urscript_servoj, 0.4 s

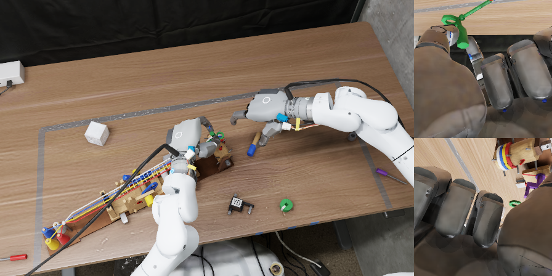R joints -27 -59 -28 -103 -24 31 36, 527 -132 195, 7 12 -99, -83 -54 -12, 77, tips -73 -118 233, -71 -211 234, -30 -145 134, -9 -147 131, 10 -153 122. L joints 48 23 43 -128 56 48 -24, 535 -34 203, 26 -52 -81, 93 35 8, 9, tips -56 158 220, -56 177 222, -30 153 127, -9 155 123, 10 161 115. Camera 47 80 1131, 46 -9 -88, -19 -98 0
servoj([-0.4659, -1.0335, -0.4923, -1.7949, -0.4214, 0.5471, 0.6252]) # right
rq_move(48) # right
set_thumb([-0.073, -0.118, 0.233]) # right
set_index([-0.071, -0.211, 0.234]) # right
set_middle([-0.030, -0.145, 0.134]) # right
set_ring([-0.009, -0.147, 0.131]) # right
set_little([0.010, -0.153, 0.122]) # right
servoj([0.8360, 0.4024, 0.7450, -2.2404, 0.9695, 0.8341, -0.4157]) # left
rq_move(230) # left
set_thumb([-0.056, 0.158, 0.220]) # left
set_index([-0.056, 0.177, 0.222]) # left
set_middle([-0.030, 0.153, 0.127]) # left
set_ring([-0.009, 0.155, 0.123]) # left
set_little([0.010, 0.161, 0.115]) # left

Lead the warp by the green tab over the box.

rq_move(41) # right
set_thumb([-0.073, -0.119, 0.234]) # right
set_ring([-0.009, -0.147, 0.130]) # right
servoj([0.8381, 0.3850, 0.7664, -2.1827, 0.9700, 0.8101, -0.3674]) # left
rq_move(255) # left
